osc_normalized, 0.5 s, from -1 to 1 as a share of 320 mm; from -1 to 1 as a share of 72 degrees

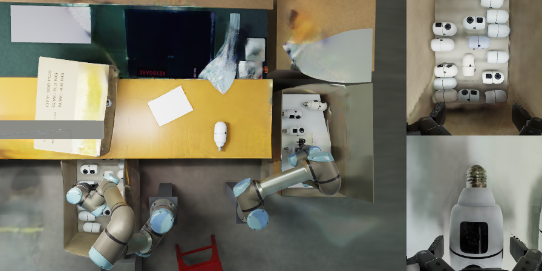R 322 -672 178, 0 0 -100, 100 0 0, 87. L 143 675 512, 0 0 -100, 0 100 0, 87. Camera 520 190 2660, -4 -8 -100, 0 -100 8

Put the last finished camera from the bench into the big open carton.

[0.003, 0.012, 0.164, 0.001, -0.001, 0.009, -1.00, 0.000, 0.000, 0.000, 0.000, 0.000, 0.000, -0.97]
